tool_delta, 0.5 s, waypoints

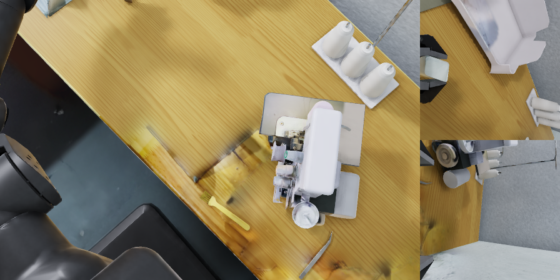R 228 884 -123, 60 28 75, 78 -2 -62, 107. L -181 972 567, 77 64 2, 3 0 -100, 29. Camera 1053, 0 98 22, 100 0 0

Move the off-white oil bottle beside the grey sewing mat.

L496499503501500499526
